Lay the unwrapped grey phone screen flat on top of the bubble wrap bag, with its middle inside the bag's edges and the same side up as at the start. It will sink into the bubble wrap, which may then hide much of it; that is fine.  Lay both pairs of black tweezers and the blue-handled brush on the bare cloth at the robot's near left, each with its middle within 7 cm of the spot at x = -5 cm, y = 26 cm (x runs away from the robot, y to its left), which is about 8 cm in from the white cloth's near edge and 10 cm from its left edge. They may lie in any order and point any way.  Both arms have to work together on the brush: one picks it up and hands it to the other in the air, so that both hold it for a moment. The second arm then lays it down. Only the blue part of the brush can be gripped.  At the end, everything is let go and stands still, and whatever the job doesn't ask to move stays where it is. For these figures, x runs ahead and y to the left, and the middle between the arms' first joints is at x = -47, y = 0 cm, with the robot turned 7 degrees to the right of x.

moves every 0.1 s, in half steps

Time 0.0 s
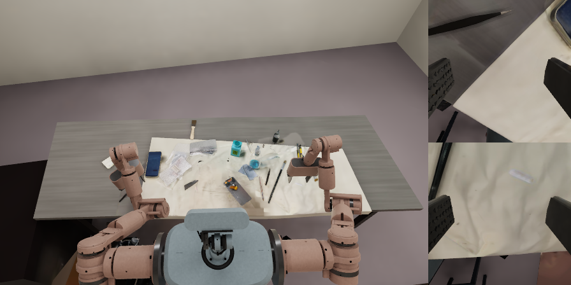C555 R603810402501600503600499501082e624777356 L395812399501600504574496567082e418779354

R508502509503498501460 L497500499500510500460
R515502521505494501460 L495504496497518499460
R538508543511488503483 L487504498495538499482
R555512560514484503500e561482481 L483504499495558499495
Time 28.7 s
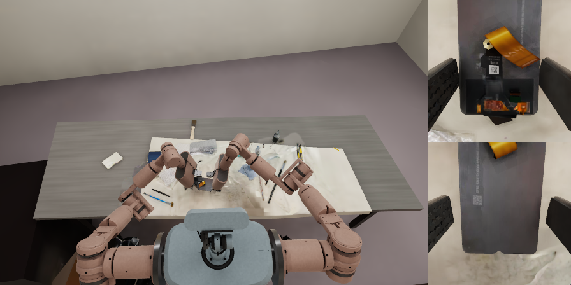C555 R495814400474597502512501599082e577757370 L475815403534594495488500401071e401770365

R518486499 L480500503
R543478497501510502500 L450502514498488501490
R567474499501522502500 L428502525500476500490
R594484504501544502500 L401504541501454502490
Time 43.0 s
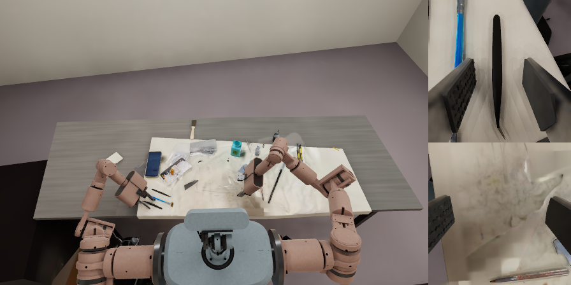C555 R528808392463593504513501599081e618761368 L414827380551583477460499408042e357781336

L494454509
L486446520
L479444527
L481456526
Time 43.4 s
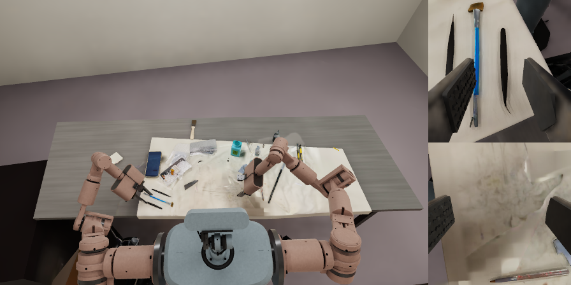C555 R528808392463593504513501599081e618761368 L412816384551583477459500409042e356776341

L485470518
L492486510
L498496504
hold
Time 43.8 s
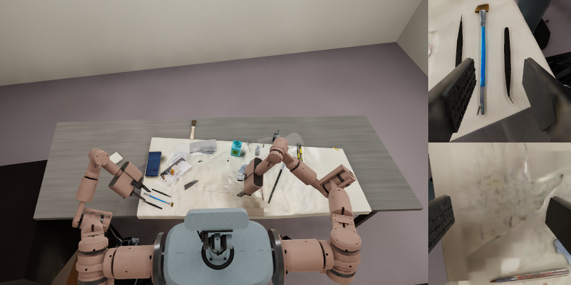C555 R528808392463593504513501599081e618761368 L410814386551583477460500408042e356774343

hold
hold
hold
hold
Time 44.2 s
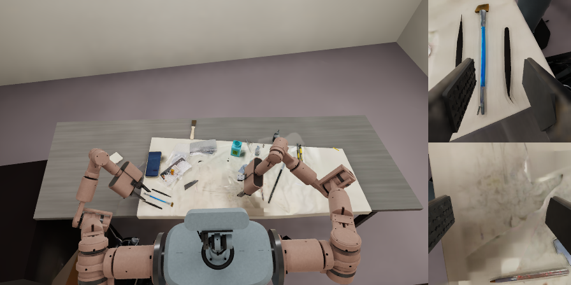C555 R528808392463593504513501599081e618761368 L410814386551583477460500408042e356774343

hold
hold
hold
hold
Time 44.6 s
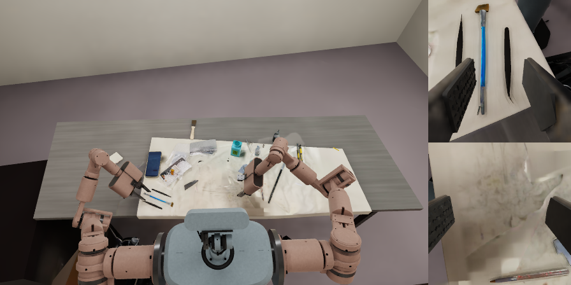C555 R528808392463593504513501599081e618761368 L410814386551583477460500408042e356774343

hold
hold
hold
hold
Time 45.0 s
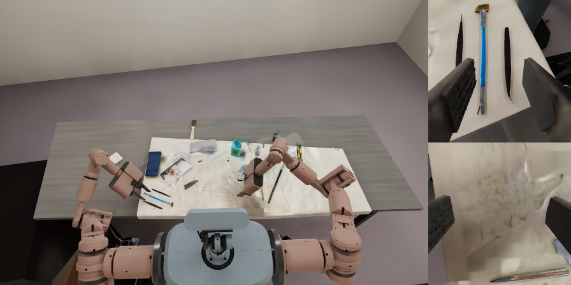C555 R528808392463593504513501599081e618761368 L410814386551583477460500408042e356774343

done
